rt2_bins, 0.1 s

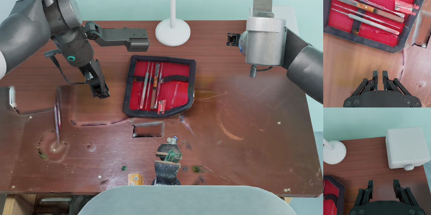R 630 -140 132, 67 -4 -74, -7 -100 -1, 39. L 550 170 49, 5 -19 -98, -97 -23 -1, 10. Camera -1 4 857, 53 4 -84, 3 -100 -3

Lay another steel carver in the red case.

0 128 128 128 128 128 128 113 128 136 128 132 127 101 222
